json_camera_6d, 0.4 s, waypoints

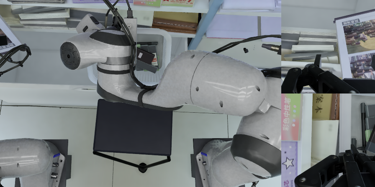R -47 -211 959, 36 -35 86, -2 92 39, 6. L -454 -161 826, -3 -26 97, -100 2 -2, 89. Camera 1453, 3 -23 -97
{"right": {"position": [-0.047, -0.211, 0.959], "rotation": [0.931, 0.162, -0.327, -0.024, 0.921, 0.388], "gripper": 0.006}, "left": {"position": [-0.454, -0.161, 0.826], "rotation": [0.015, 0.966, 0.260, -1.000, 0.021, -0.020], "gripper": 0.089}}

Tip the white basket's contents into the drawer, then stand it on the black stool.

{"right": {"position": [-0.075, -0.194, 0.979], "rotation": [0.947, 0.250, -0.201, -0.034, 0.702, 0.711], "gripper": 0.000}, "left": {"position": [-0.454, -0.161, 0.826], "rotation": [0.015, 0.966, 0.260, -1.000, 0.021, -0.020], "gripper": 0.089}}
